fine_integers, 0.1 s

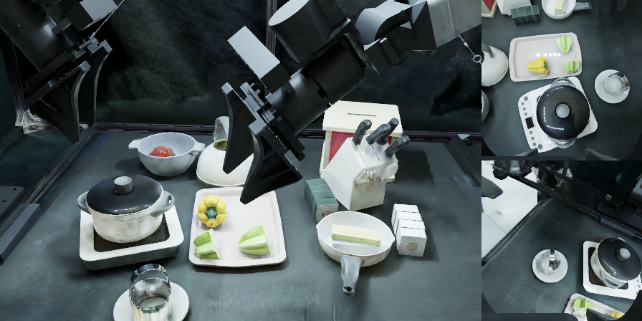R -89 32 174, -24 76 -60, 88 44 19, 58. L -2 270 204, 0 -57 -82, -100 1 -1, 57. Camera -599 -5 474, 88 6 -47, 7 -100 0
-8886,3174,17431,-11387,-20502,-8006,5801,-176,27028,20366,18678,-18912,5846,5670

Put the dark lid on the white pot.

-8867,3191,17432,-11387,-20499,-8009,5906,-173,26862,21268,18541,-18767,6037,5740
